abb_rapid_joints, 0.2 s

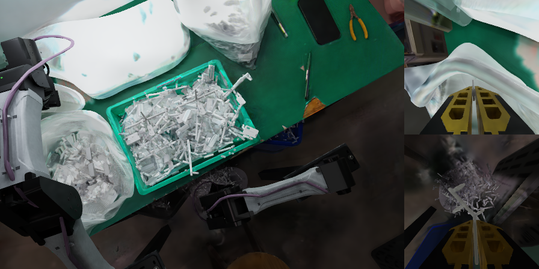R joints 80 194 86 24 4 -60, 63 -33 -438, 8 10 -99, 65 75 13, 4. L joints -10 145 132 -62 -33 8, 552 309 67, 31 51 -80, -13 -81 -56, 4. Camera 152 0 749, 15 -8 -99, -48 -88 0
T_ROB_R: MoveAbsJ [79.8,193.8,85.7,24.3,3.6,-59.6], vmax, fine, tool0;
T_ROB_R: g_MoveTo 4.4;
T_ROB_L: MoveAbsJ [-9.6,144.9,132.5,-61.9,-33.5,8.5], vmax, fine, tool0;
T_ROB_L: g_MoveTo 3.6;

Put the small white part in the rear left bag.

T_ROB_R: MoveAbsJ [79.3,199.7,91.8,18.8,0.8,-60.9], vmax, fine, tool0;
T_ROB_R: g_MoveTo 0.0;
T_ROB_L: MoveAbsJ [-9.6,144.6,132.5,-61.8,-33.2,8.4], vmax, fine, tool0;
T_ROB_L: g_MoveTo 0.0;
